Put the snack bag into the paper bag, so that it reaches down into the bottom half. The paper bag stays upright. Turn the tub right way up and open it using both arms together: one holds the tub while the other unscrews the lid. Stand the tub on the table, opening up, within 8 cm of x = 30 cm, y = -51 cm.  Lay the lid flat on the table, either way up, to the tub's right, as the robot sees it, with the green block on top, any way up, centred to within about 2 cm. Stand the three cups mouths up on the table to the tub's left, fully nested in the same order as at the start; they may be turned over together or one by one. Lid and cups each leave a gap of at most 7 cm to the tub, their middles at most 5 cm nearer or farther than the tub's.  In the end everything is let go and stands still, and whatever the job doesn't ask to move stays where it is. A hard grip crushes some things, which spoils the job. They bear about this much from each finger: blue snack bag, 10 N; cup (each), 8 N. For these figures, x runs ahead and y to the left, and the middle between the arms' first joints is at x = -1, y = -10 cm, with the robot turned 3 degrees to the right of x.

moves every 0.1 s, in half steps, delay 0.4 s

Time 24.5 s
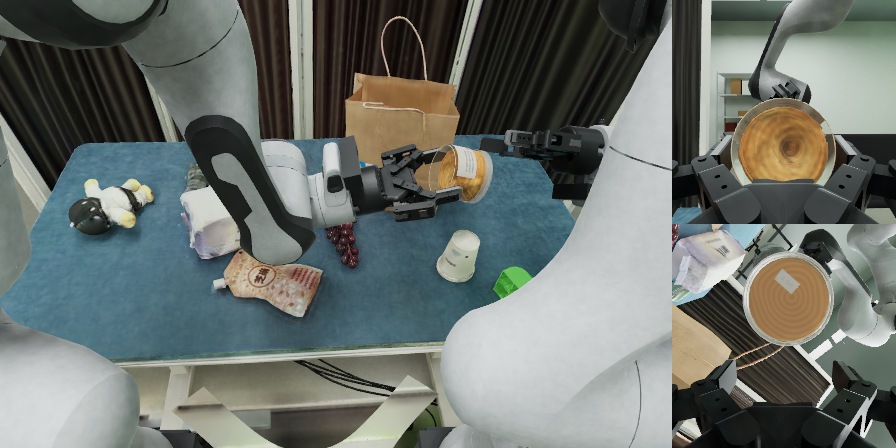C548 R561607388401488502507431428085e574528333 L548613378596475507507499400082e448525328

R507506490505494510500
R507512490505494512500
R502512494503494508500
hold
R502492498
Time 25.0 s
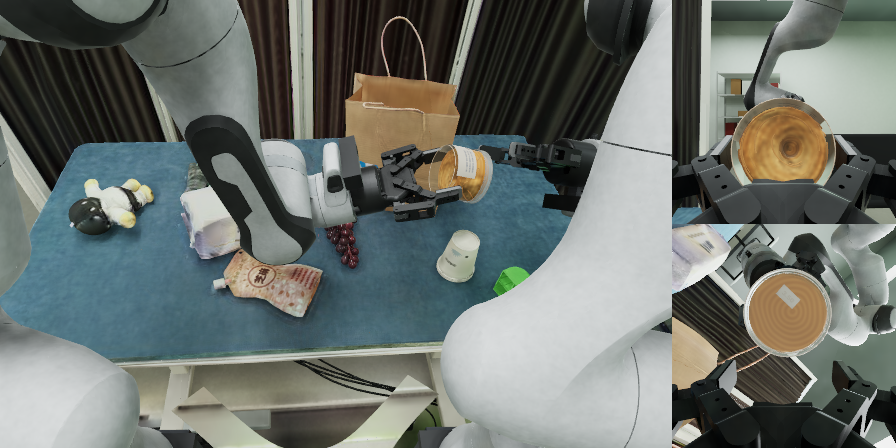C548 R562610386402479496517436425085e577534339 L548613378596475507507499400081e448525328

R502496498
hold
hold
hold
hold
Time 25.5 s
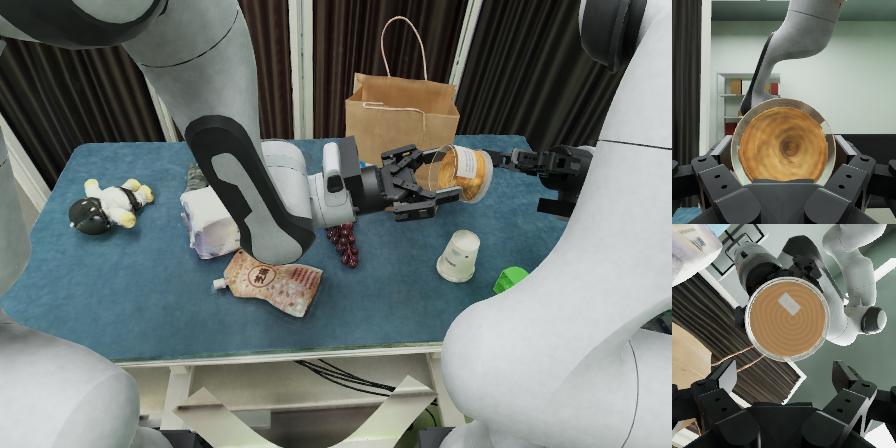C548 R563612385404475493522438424085e579537342 L548613378596475507507499400081e448525328

hold
R486496497
R472492496
R460490493
R458492495
R468502492
R479512489
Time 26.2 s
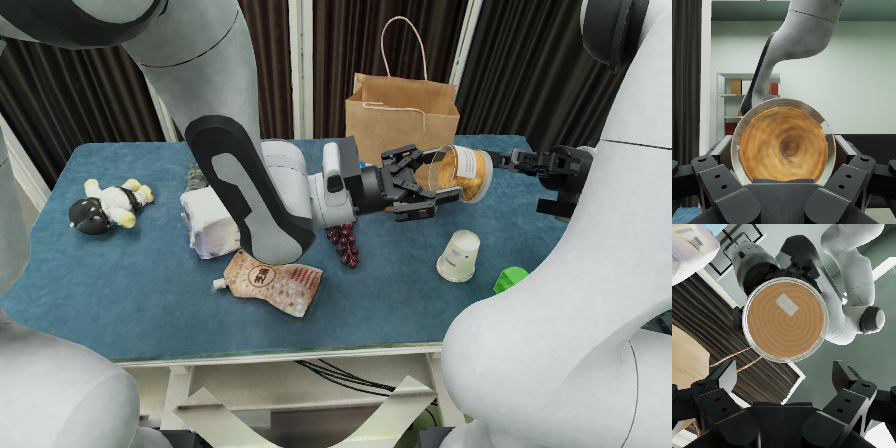C548 R561611385404474493523439424085e579537342 L548613378596475507507499400081e448525328

R489516485
R493518484
R497512492
R498510494
R499510492
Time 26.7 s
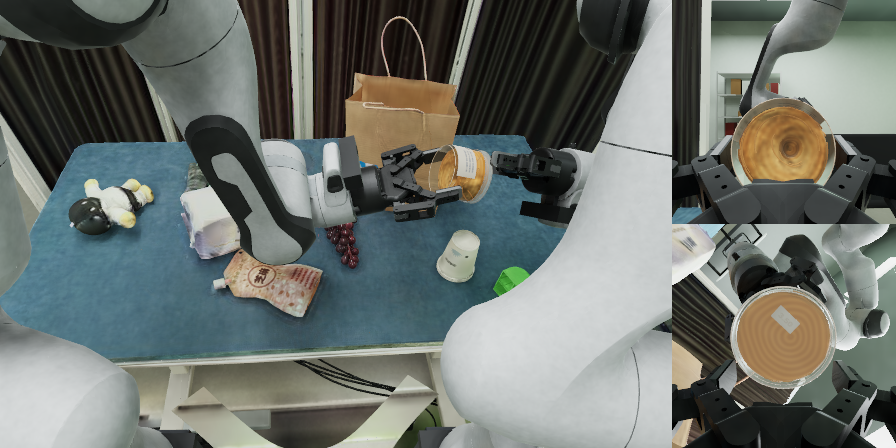C548 R554611382404474493522438425085e576533339 L548613378596475507507499400081e448525328

R497512490
R497514490
R497512490
R497512490
R498508494
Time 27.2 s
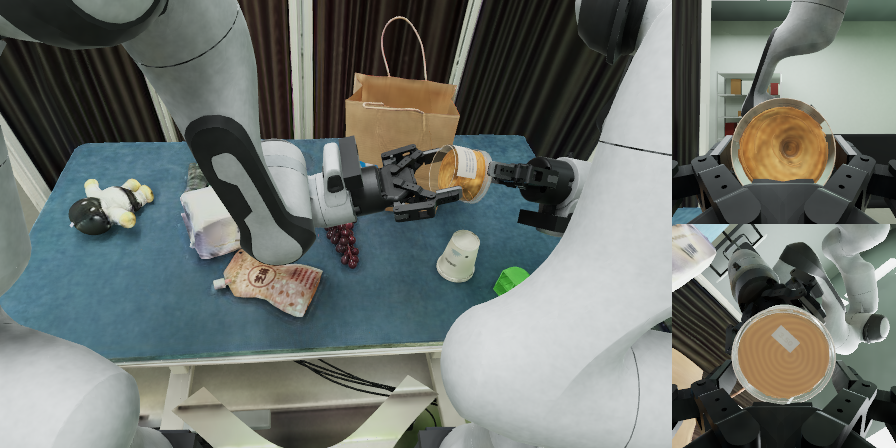C548 R553614380404474493522438424085e576534340 L548613378596475507507499400081e448525328

R498504496
hold
hold
hold
R500500500500500500485
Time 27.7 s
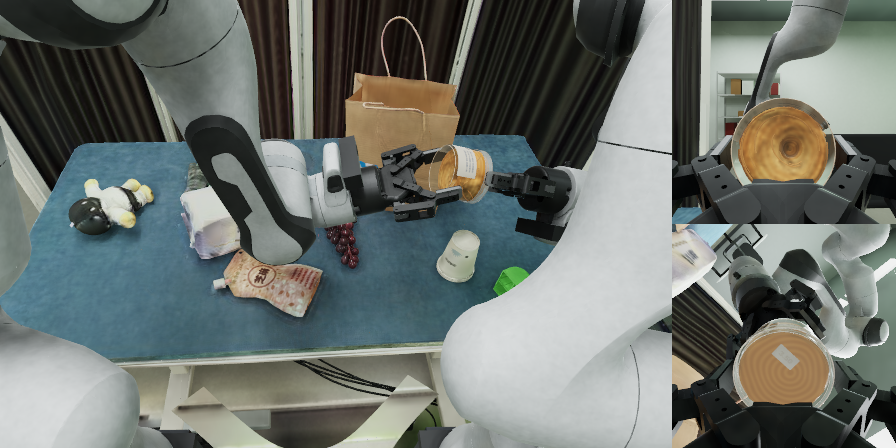C548 R552616378404474493522438425085e576535341 L548613378596475507507499400081e448525328

R500500500498500500485
R500498500498500500488
R498498500500500500489
R498498500500500500489
R498498500500500500489
L500500500500500500514
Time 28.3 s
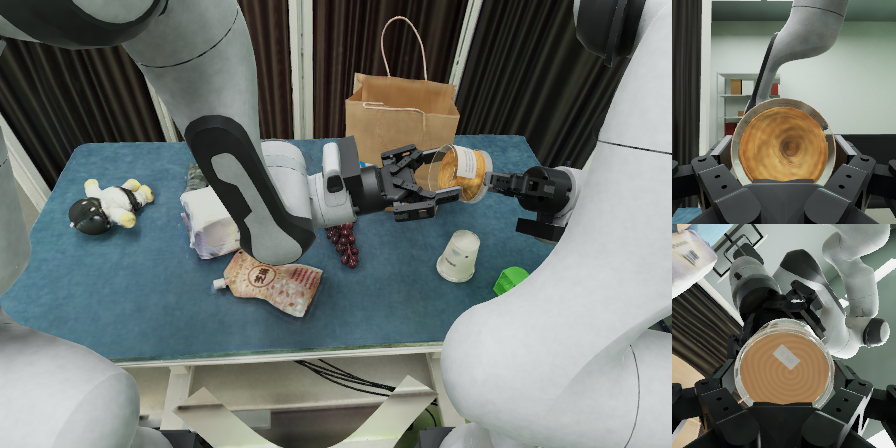C548 R553616378404474493522438425081e576535341 L548613378596474507507499400081e448525328

hold
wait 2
R524506502
R546512503
R562518504500500494490
R560520502501500488490
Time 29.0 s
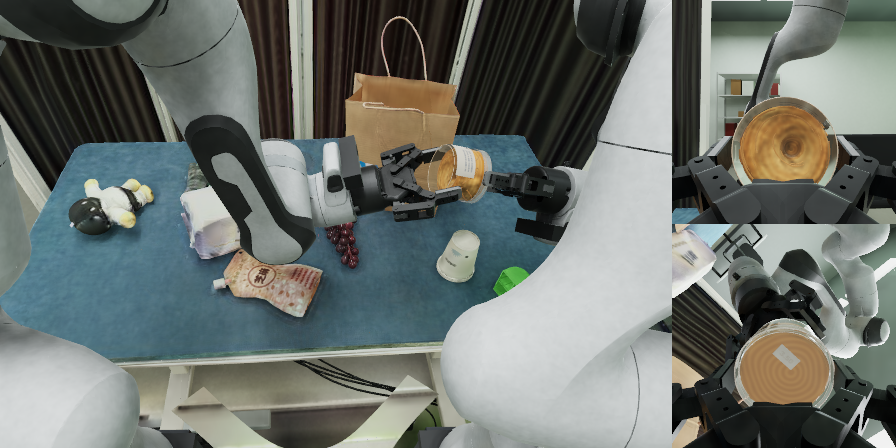C548 R552616378404474493522438425081e576535341 L548613378596474507507500400085e448525328

R532514498502498474490
R512510495502498464490
R497506492503500460490
R495506490502500462490
R497512490502502462490
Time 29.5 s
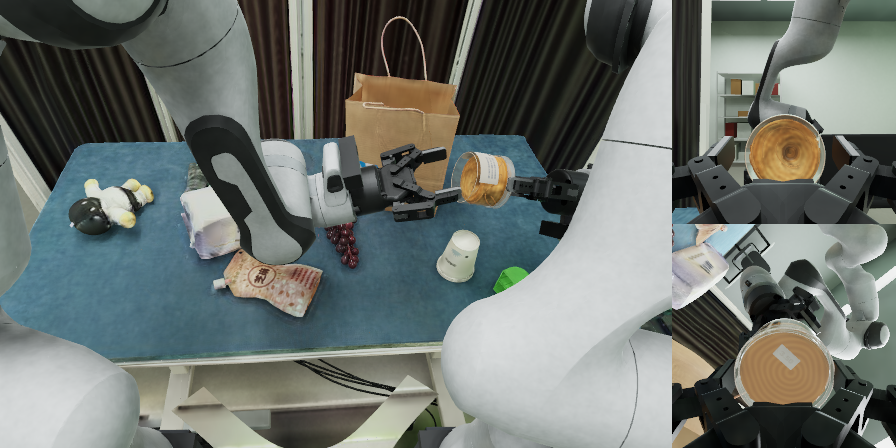C548 R563620378402481493517437424081e579536341 L548613378596475507507499400085e448525328

R497510492502500462490
R495506492502500462490
R497506492502500462490
R499510492502502462490
R499508490502500462490
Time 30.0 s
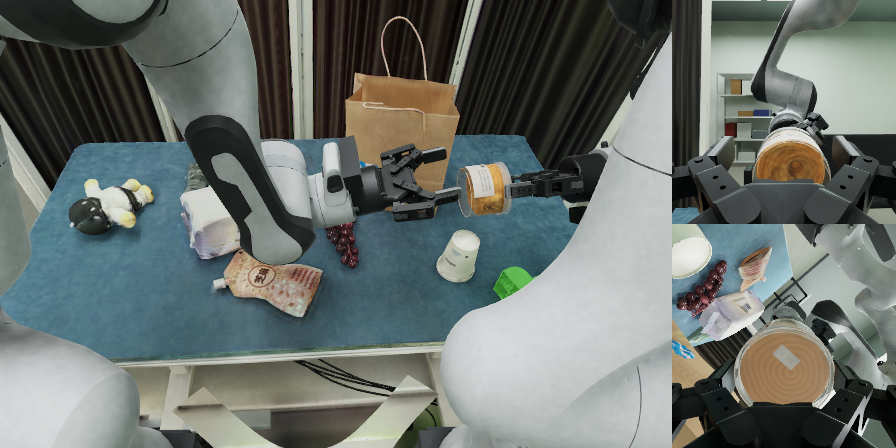C548 R564623376402517493495437423081e573524327 L548613378596474507507499400085e448525328

R499508492502500462490 L502508496500500506500
R498508494502500462490 L507516492499500514500
R498508494502502462490 L513528485498498524500
R499508492503500460490 L517532481498496530500
R499508492503500460490 L517538479498496534500
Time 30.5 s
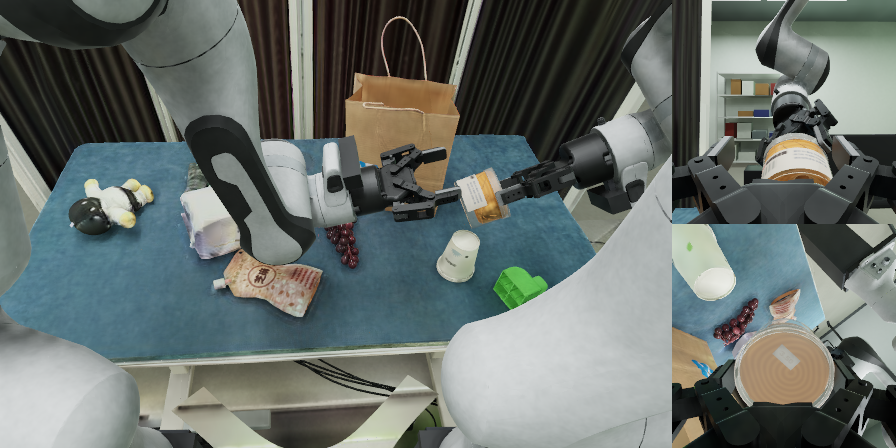C548 R564624375413550494474444421081e567514306 L548613378597475507507499400085e448525327

R500508494502500462490 L517536481496498534500
R500508494502502462490 L515536483496498534500
R503508492502502462490 L515536483498498532500
R500504494501500478490 L511522489499498520500
R502504496501500482490 L510516493499498516500
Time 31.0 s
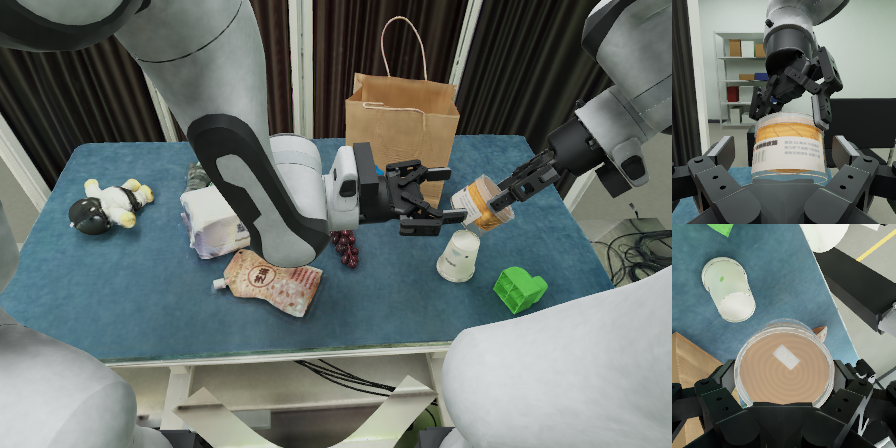C548 R563626373436577495457459420081e564511285 L551622374600499509509499400085e449521320

R510506501501502480490 L506522494499498518500
R502502498502502476490 L511522491499498520500
R496500496501500484490 L510510493499498512500
R504502496501500482490 L504510496499498510500
R506504498501500478490 L502512496499500510500
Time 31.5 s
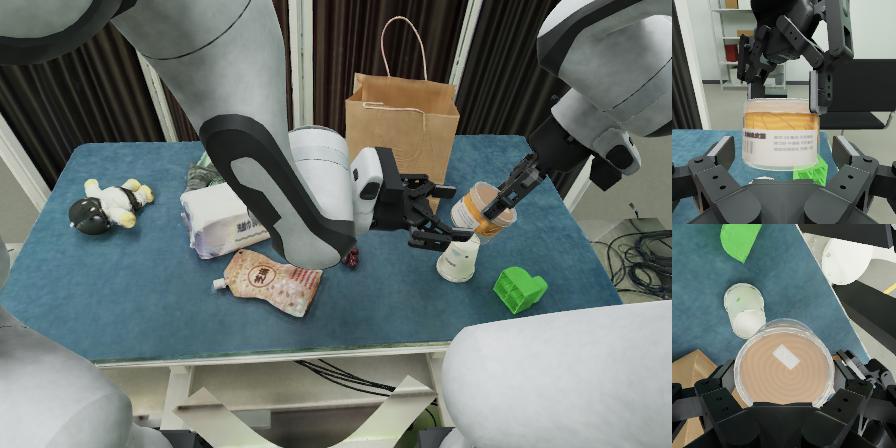C548 R564628372457590497448472419081e561512274 L554630370597521510511499401085e450519314

R502504496502500474490 L506512494499500512500
R500502498503502484490 L506504496499500508500
R504502496503502478490
R506504496502500468490
R500504494502500466490
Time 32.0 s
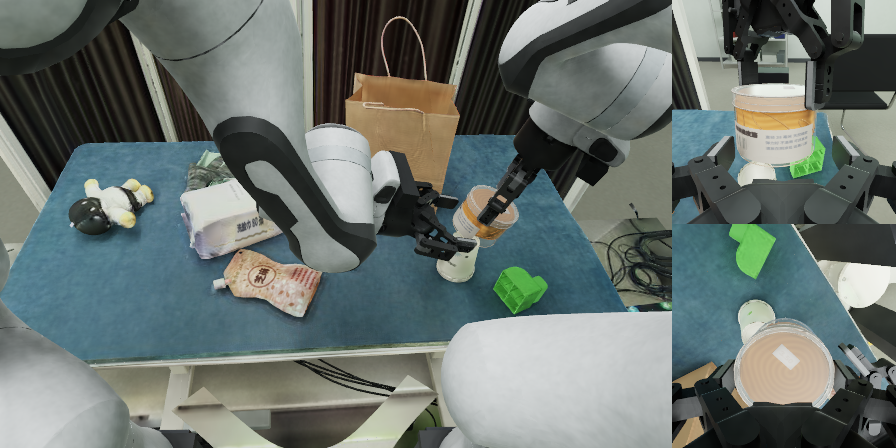C548 R563629371474597497444483419081e558513269 L555634368594532511512500401085e452518313

R498504496502502476490
R508502501503502490490
R506498502
R502498502
hold
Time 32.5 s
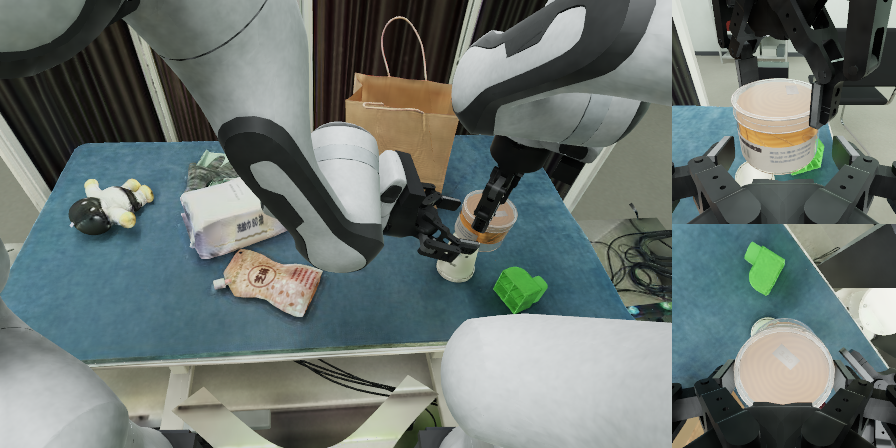C548 R563630369497600499442498419081e554514264 L556634368593534511512500401085e452518312

hold
R500498504
R502498504
R502498502
hold
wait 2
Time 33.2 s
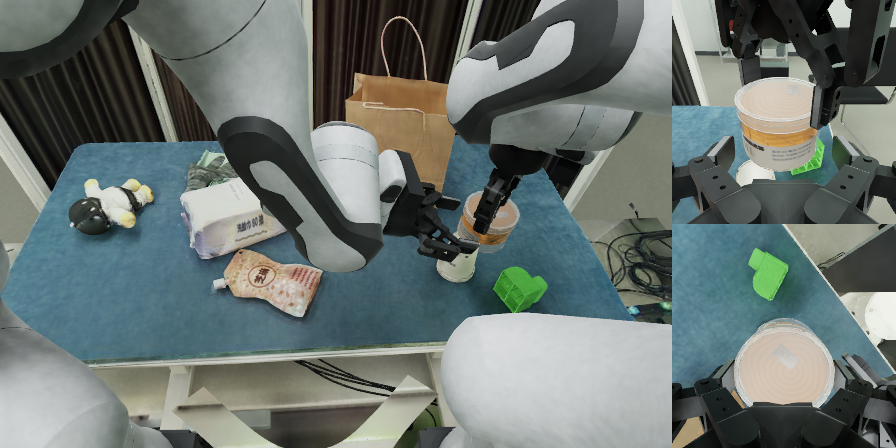C548 R564630369500600500441500419081e552514263 L556634368593535511512500401085e452519312

L516504505
L530508508
L532510508
L524510506
L518506505
L520506505
L518508503
L514508503
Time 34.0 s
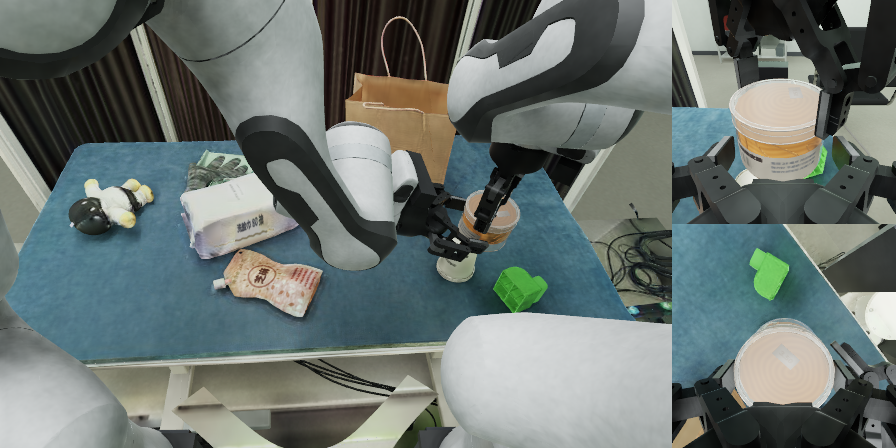C548 R564629369500600500441500419081e552514263 L560635369593535511512499401085e454520315

L514508503
L518508503
L516508501
L510504501
L504502500
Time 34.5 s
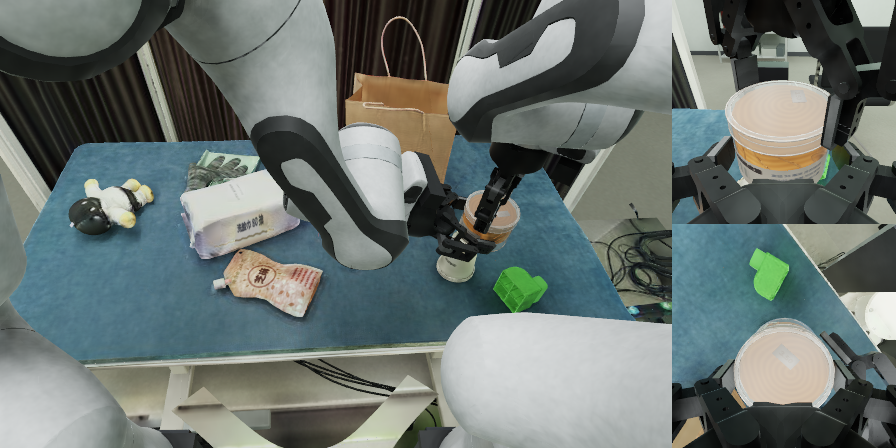C548 R564629369500600500441500419081e552514263 L564636370593535511512499401085e456522317

hold
hold
hold
hold
hold
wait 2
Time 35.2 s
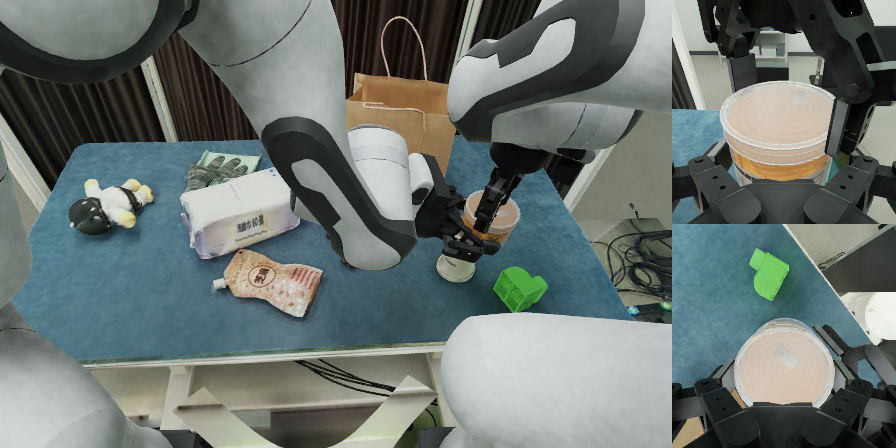C548 R564629369500600500441500419081e552514263 L566637370593535511512500401085e457523318

L500500500500500500485
L500500500500500500485
L500500498500500500488
L500500498500500500488
R498500500500482500490 L500500498500500500488
R498500500500464500490
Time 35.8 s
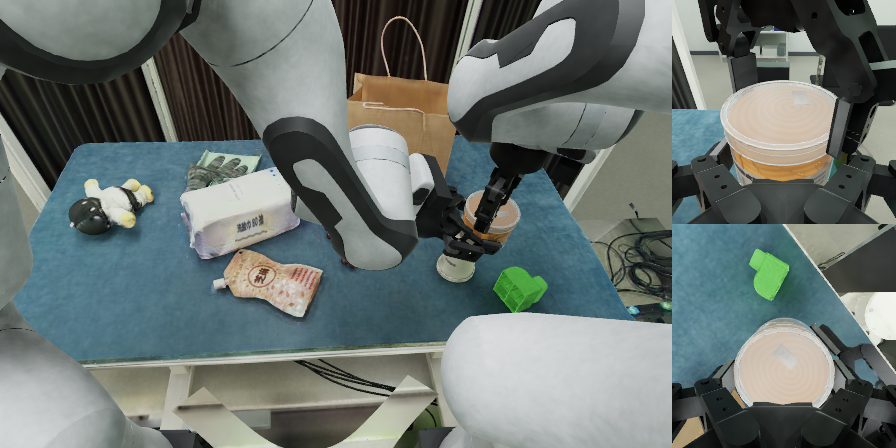C548 R564630369500600500441500419081e553514263 L566637370593535511512500401082e457523318

R498500500500442500490
R498500500500426500490
R498500500500418500490
R500500500500414500490
R500498500500410502490
R500498500500410502490
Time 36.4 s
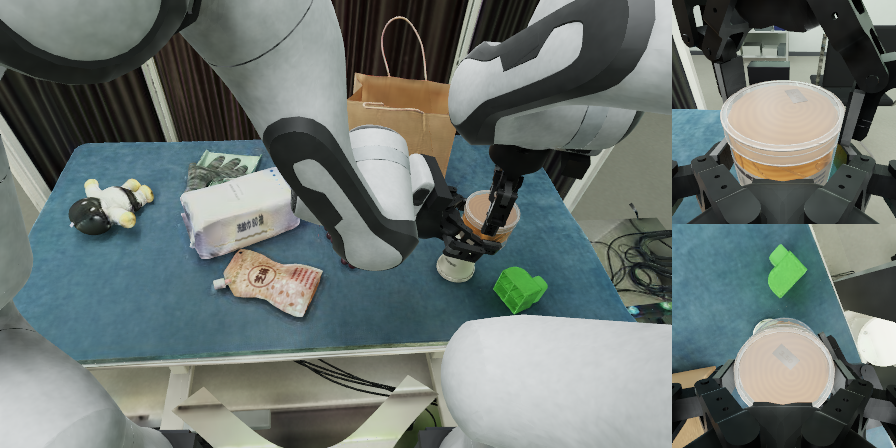C548 R564630369500600500472500404081e555514263 L566637370593535511512500401082e457523318

R500498500500422500490
R498500500500432500490
R498500500500452500490
R498500500500468502490
R500498500500484500490
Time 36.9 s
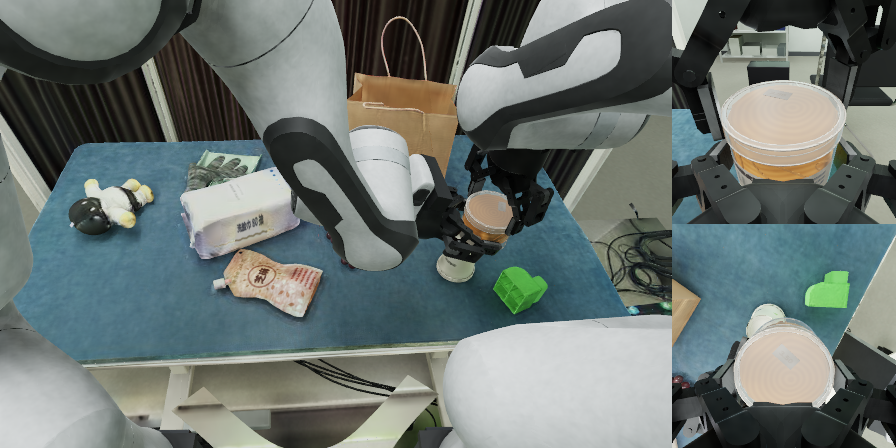C548 R564630370500600500552500414081e562514263 L566637370593535511512500401082e457523318

hold
R500494500
R498490500
R498484500
R498482500
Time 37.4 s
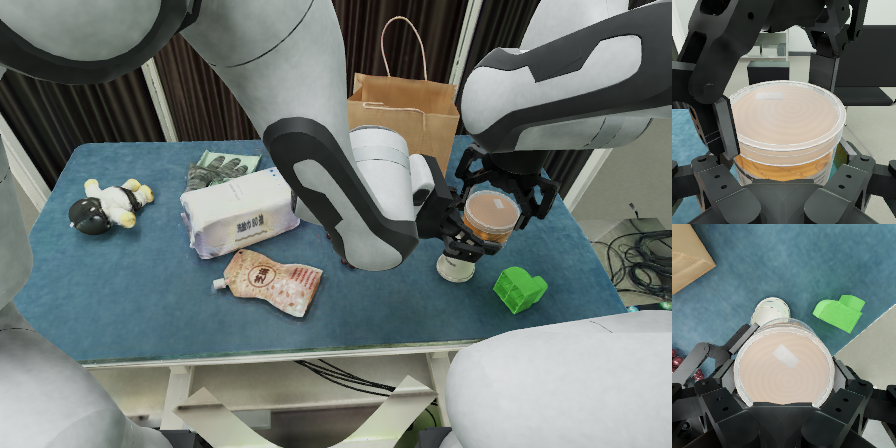C548 R564630370500600500577500436081e565515262 L566637370593535511512500401082e457523318

R498488500
R498496500
R500502494 L498502506
R500502496 L497500508
hold
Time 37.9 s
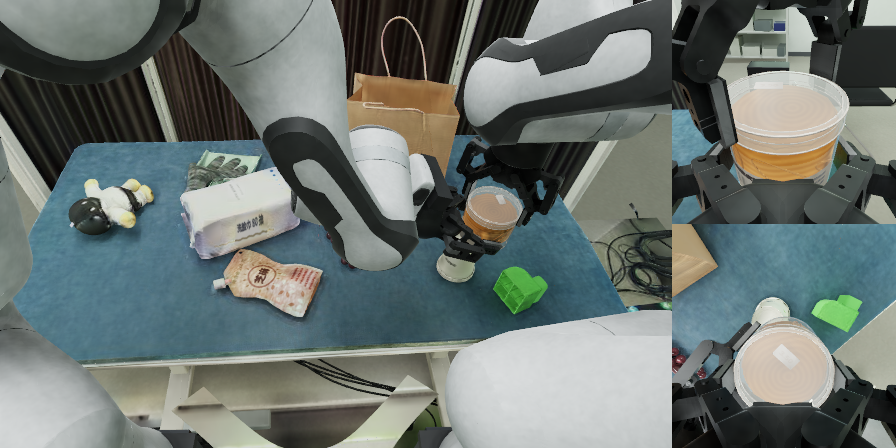C548 R564627370500600500577500436081e565515261 L566637370593535511512500401082e457523318

hold
hold
hold
hold
hold
